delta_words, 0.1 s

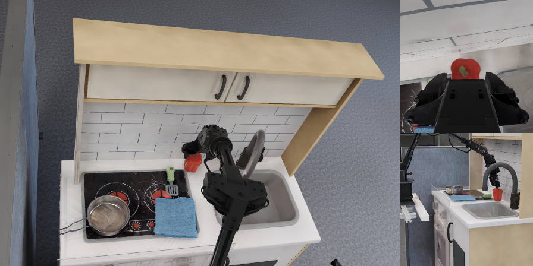R 209 818 672, -3 94 34, 100 0 7, 51. Camera 896, 19 72 66, 97 -25 0

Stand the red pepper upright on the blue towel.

R left 3 down 10 away 2 tipnear 1
